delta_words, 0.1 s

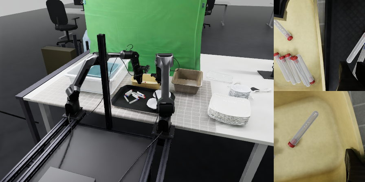R 182 717 1356, 10 94 32, 89 6 -45, 8. L 25 677 1309, 22 98 3, -32 11 -94, 17. Camera 774, 0 50 87, 100 0 0

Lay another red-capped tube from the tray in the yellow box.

R right 0 tipaway 0 close 6 L right 6 down 11 near 42 tipnear 1 cw 8 tipleft 3 open 1
